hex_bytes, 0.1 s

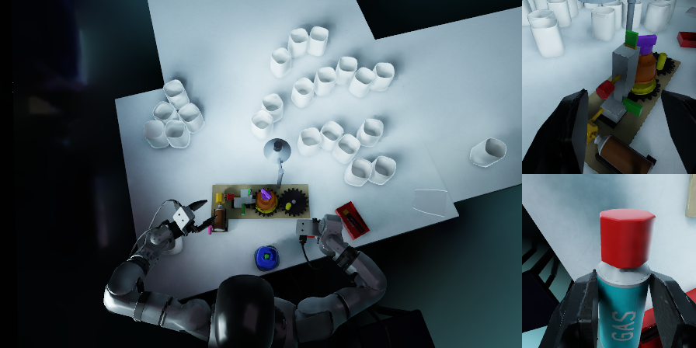R 191 1081 165, -1 100 1, 11 -1 99, 34. L -164 977 225, 78 25 57, 59 0 -80, 52. Camera 1150, 0 94 33, 100 0 0

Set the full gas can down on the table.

8777E67B980A920800FFF7F78BB85C76387880F59E
